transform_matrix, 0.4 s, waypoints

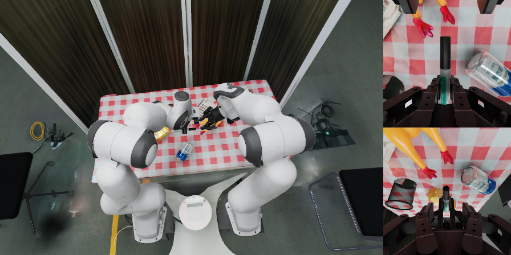R 422 -63 170, -4 72 -69, -100 -4 1, 46. L 421 40 114, 1 2 -100, -100 -5 -1, 13. Camera -190 11 1254, 48 -1 -88, -6 -100 -2
right matrix: 0.026 -0.999 -0.036 0.422 -0.693 -0.044 0.720 -0.063 -0.721 0.006 -0.693 0.170; gripper: 0.046
left matrix: 0.047 -0.999 0.005 0.421 -0.999 -0.047 0.017 0.040 -0.017 -0.006 -1.000 0.114; gripper: 0.013

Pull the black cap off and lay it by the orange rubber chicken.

right matrix: 0.033 -0.999 -0.029 0.421 -0.699 -0.044 0.713 -0.033 -0.714 -0.003 -0.700 0.150
left matrix: 0.048 -0.999 -0.004 0.418 -0.999 -0.048 0.016 0.040 -0.016 0.003 -1.000 0.143; gripper: 0.000
